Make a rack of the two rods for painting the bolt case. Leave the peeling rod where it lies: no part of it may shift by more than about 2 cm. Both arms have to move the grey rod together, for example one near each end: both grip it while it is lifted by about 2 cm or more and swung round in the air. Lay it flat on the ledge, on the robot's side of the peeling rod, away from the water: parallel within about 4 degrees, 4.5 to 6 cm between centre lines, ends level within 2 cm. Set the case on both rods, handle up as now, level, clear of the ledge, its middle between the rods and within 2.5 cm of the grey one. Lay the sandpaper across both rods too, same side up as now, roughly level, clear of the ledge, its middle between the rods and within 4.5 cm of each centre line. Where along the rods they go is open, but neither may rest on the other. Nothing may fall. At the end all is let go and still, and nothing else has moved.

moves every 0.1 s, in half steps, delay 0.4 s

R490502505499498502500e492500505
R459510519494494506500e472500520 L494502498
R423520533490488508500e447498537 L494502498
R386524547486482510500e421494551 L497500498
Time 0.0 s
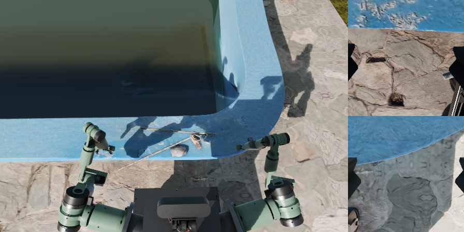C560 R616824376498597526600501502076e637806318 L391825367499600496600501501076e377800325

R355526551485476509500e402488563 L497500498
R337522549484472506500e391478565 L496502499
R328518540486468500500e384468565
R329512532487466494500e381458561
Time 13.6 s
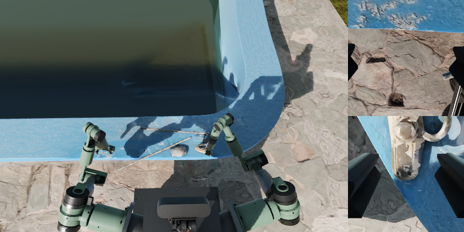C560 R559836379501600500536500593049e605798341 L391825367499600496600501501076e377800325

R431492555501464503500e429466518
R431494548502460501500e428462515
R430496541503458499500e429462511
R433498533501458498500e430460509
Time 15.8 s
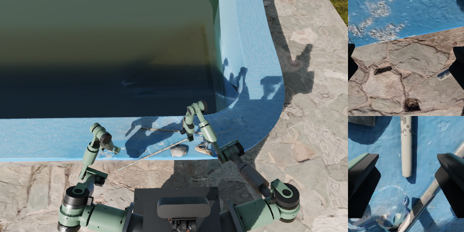C560 R524835402500600500458500591049e569779347 L402826370498600500595502469076e377799327

L556520465498544499500e507496507
L520508484497516501500e503498502
L502500497
hold
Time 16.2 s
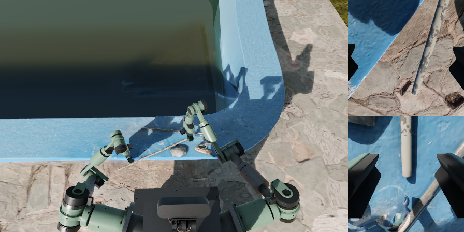C560 R524835402500600500458500591049e569779347 L429832364500600502555501417076e380796330

hold
hold
R500510500500500500495 L501510498500500500468
R500518500500498500495 L503518495500498500468
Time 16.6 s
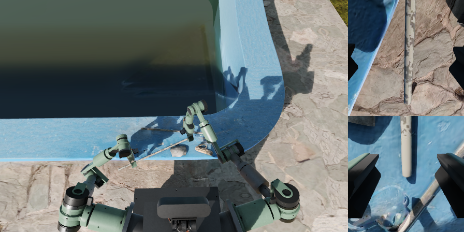C560 R524835402500600500458500591049e569779347 L434833360500600500543500410076e381796331

R500518500 L503518492500498500476
R499518497 L500516493500498500495
R499516497 L501516496500498500506
R500514500 L499516497
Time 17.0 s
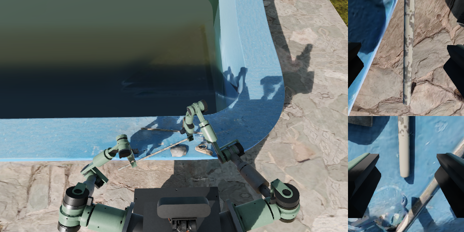C560 R523835403500600501458499591046e569779347 L434834360500600500543500410059e381796330

R500512500 L499514497
R500512500 L501512498
R500512500 L501510498
R501510498e510500507 L501508498
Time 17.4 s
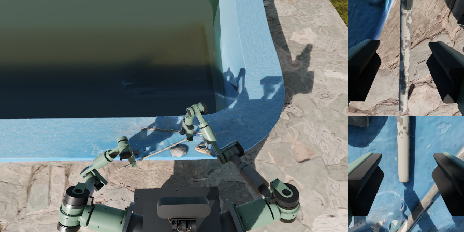C560 R523839403500600501457499590044e569780346 L434838359501600500545500410042e380798328

R501508498e510500507 L500508500
R502508501 L500508500e505510489
R500506500 L498506499e508510488
R500504500 L501506498
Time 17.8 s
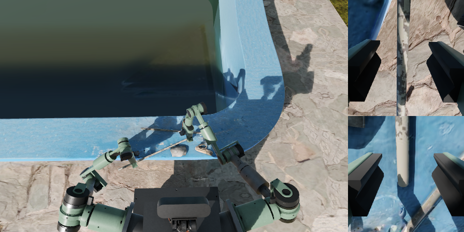C560 R523841403500600501457499590044e569781346 L435840358501600500545500411042e380799327

R500504500 L501506498
R500504500 L500506500
R500506500 L500504500
R500506500 L500504500
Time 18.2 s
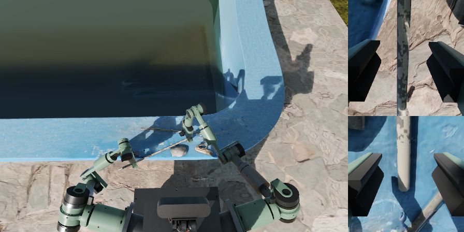C560 R523842402500600501457499590044e570781346 L435842359500600500544500410042e380800325

R500504500 L500506500
R500504500 L498506499
R500506500 L498504499
R501506498 L500504500
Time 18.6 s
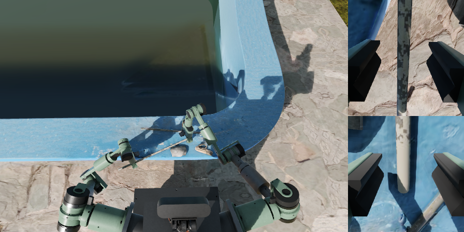C560 R523843403500600501457499590044e570781346 L434843359500600500545500411042e380800325

R501506498 L502506501
R500504500e507498507 L500506500
R500504500e507496507 L500504500
L500504500e505508492
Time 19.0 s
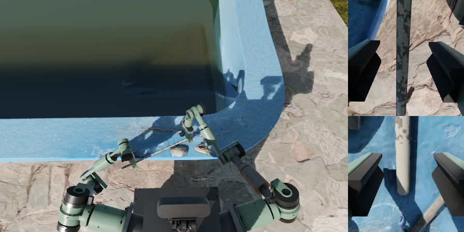C560 R523844403500600501457499590044e571782346 L435843358501600500545500411042e380800324

Le507508493
hold
hold
hold
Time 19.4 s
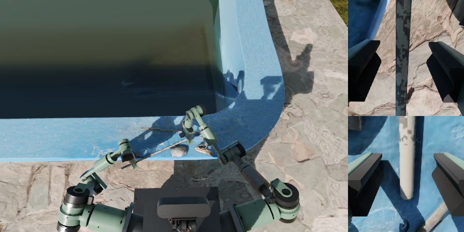C560 R523846402500600501457500590044e572782346 L435845359501600500545500410042e380801324

R500502500500498500460 L500500500500500500460
R500502500500498500460 L500500500500500500460
R500500500500500500467 L500500500500500500469
R499500502500500500487 L500500500500500500488
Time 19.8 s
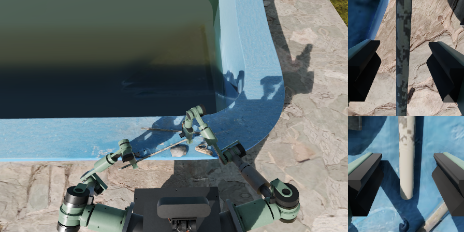C560 R523846402500600501457500590044e572782346 L435845359500600500544500410042e380801323

R500500500500500500488 L500500500500500500489
R500500500500500500488 L500500500500500500489
hold
hold
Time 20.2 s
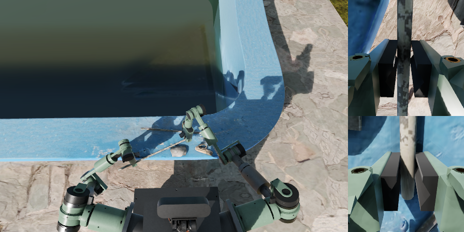C560 R523846402500600501456500590012e572782346 L435845359500600500544500410012e380801323

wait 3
R500488500 L500488500
R500476500 L500476500
R500476500 L500474500
R502474501 L502472501
R503472502 L503472502
R505472503 L504472505
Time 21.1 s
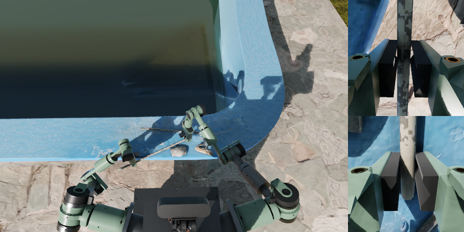C560 R523845402500600500457500590012e572782346 L434844359500600500544500410012e381801324

R503472502 L502470504
R505472503 L503470502
R503480502 L503482502
R512492500500504500490 L507492512500504500490
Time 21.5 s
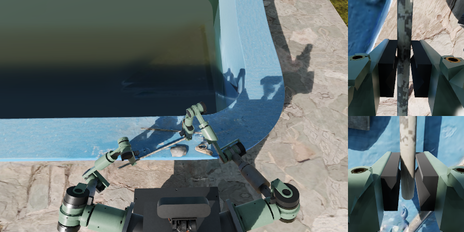C560 R523840402500600500457500590012e571780348 L435838359500600500544500410012e383800327

R522496500500506500490 L512496522500506500490
R527498499500508500490 L514496526500508500490
R527498499500508500490 L514496526500508500490
R525498498498508499490 L514496526501508498490
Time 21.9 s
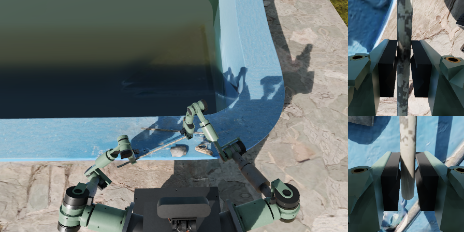C560 R524835403500600501457500590012e572778349 L435833360500600500544500410012e385798330

R525496498498508499490 L514496526501506498490
R523496498500506500490 L510496521500506500490
R522500500500506500490 L512496522500506500490
R523502501500508500490 L515498524500506500490
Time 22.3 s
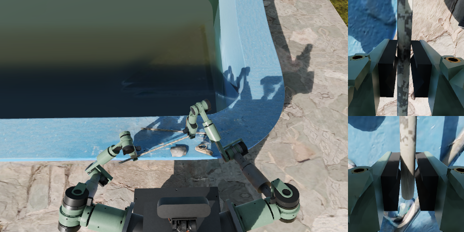C560 R529834403500600501462499593012e574780349 L438832365500600500539500408012e387796333

R523500501500508500490 L515498524500506500490
R524500499500506500490 L515498524500506500490
R524500499500506500490 L517500525500506500490
R524500499500508500490 L517500525500506500490
